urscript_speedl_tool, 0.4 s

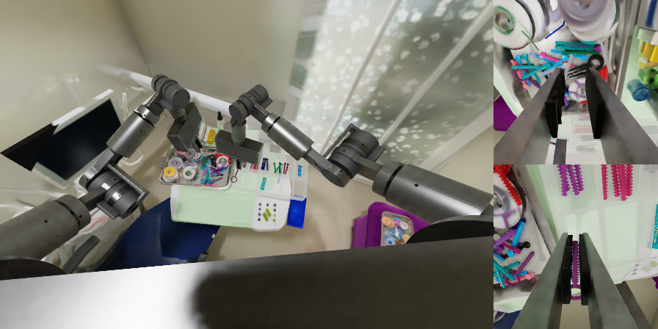R -36 736 453, -2 100 1, 93 2 -37, 6. L -201 698 516, 17 99 -4, 20 0 98, 16. Base. Head -5 58. Camera 816, -1 85 53, 100 1 0

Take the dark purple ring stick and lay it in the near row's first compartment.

speedl(in_tool([0.011, 0.009, 0.011, -0.04, 0.07, -0.44]), a=5) # right
rq_move(248) # right
speedl(in_tool([0.000, 0.000, 0.000, 0.00, 0.00, 0.00]), a=5) # left
rq_move(215) # left
set_base([0.000, 0.000, 0.000])
set_head([0.00, 0.00])
